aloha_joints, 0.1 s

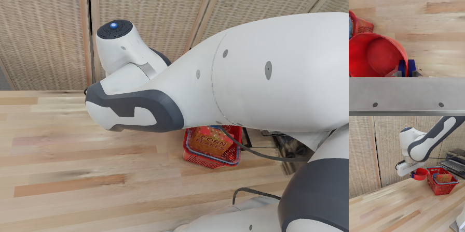R joints 10 -12 17 -150 -10 132 80, 369 154 217, 0 -22 -97, 0 97 -22, 5. Camera -16 245 806, 51 -29 -81, -17 -96 24
[0.173, -0.207, 0.299, -2.616, -0.177, 2.303, 1.392, 0.06]

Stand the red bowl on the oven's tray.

[0.138, -0.237, 0.251, -2.650, -0.198, 2.324, 1.322, 0.00]
